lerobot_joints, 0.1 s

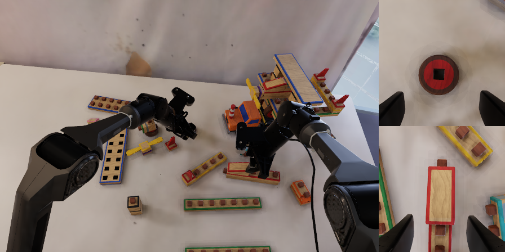R joints 14 117 -86 18 64 -86, 386 -162 91, -1 26 -97, 100 -2 -2, 49. L joints -23 130 -101 -12 36 19, 505 53 64, 41 -28 -87, -58 -82 -1, 73. Camera 2 -36 733, 60 8 -79, 13 -99 0
{"right_j1.pos": 13.7, "right_j2.pos": 116.9, "right_j3.pos": -86.4, "right_j4.pos": 18.1, "right_j5.pos": 63.9, "right_j6.pos": -85.9, "right_grip.pos": 49, "left_j1.pos": -23.5, "left_j2.pos": 130.1, "left_j3.pos": -101.2, "left_j4.pos": -11.9, "left_j5.pos": 36.0, "left_j6.pos": 19.4, "left_grip.pos": 73}

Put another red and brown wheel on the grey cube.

{"right_j1.pos": 13.7, "right_j2.pos": 116.9, "right_j3.pos": -86.4, "right_j4.pos": 18.1, "right_j5.pos": 63.9, "right_j6.pos": -85.9, "right_grip.pos": 50, "left_j1.pos": -23.4, "left_j2.pos": 131.5, "left_j3.pos": -103.3, "left_j4.pos": -11.7, "left_j5.pos": 36.0, "left_j6.pos": 19.9, "left_grip.pos": 73}
